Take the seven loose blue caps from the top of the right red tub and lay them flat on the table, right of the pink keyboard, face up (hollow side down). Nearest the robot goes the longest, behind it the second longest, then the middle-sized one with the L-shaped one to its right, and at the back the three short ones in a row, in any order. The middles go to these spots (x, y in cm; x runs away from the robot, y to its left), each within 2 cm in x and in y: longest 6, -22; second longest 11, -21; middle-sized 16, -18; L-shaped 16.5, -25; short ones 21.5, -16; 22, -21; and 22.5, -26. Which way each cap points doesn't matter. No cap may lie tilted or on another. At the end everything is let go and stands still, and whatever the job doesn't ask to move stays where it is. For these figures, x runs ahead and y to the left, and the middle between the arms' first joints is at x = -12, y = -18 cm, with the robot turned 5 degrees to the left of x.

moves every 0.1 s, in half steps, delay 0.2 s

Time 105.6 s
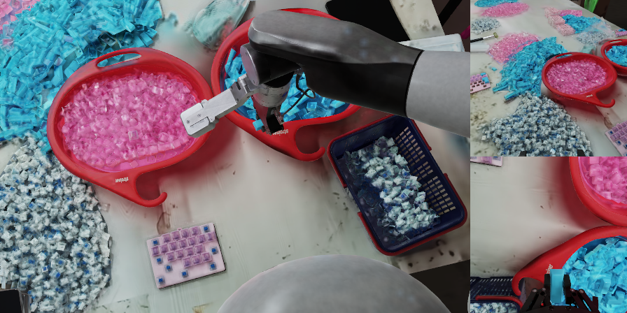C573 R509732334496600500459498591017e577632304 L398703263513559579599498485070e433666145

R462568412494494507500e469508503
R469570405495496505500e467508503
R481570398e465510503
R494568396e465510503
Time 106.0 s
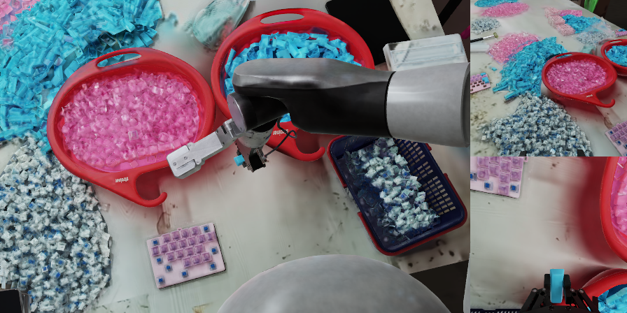C573 R501743319490599498457498590017e572633304 L398703263513559579599498485070e433666145

R506566395497500497500e465510501
R519562400e465510501
R530556406499502494500e467510499
R539548414500502490500e467510499
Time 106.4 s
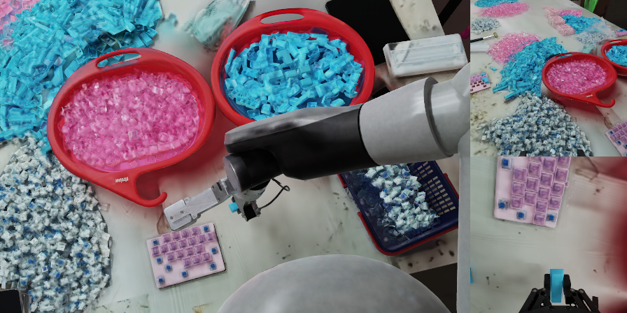C573 R502756300490599497458498591017e565635304 L398703263513559579599498485070e433666145

R545540426500502490500e470510498
R546532438502502490500e476508499
R541524452502500490500e480508498
R533516462502500492500e484506499
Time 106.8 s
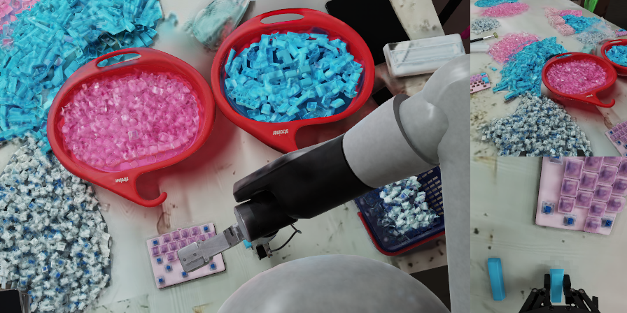C573 R510764285496600499461499592017e560636304 L398703263513559579599498485070e433666145

R519510478e490504500
R508506490e496502499
R503502497
hold
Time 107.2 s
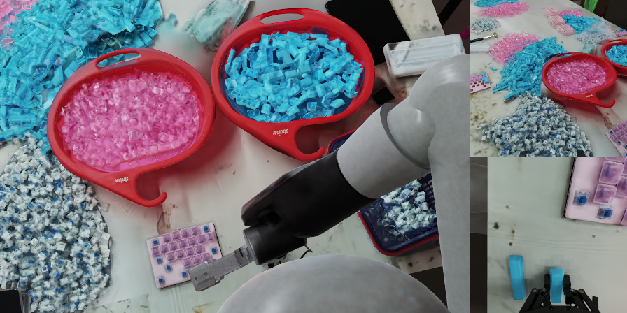C573 R514766281500600500461500592017e558637304 L398703263513559579599498485070e433666145

hold
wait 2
R498506498
R498512498
R500512500e523538515
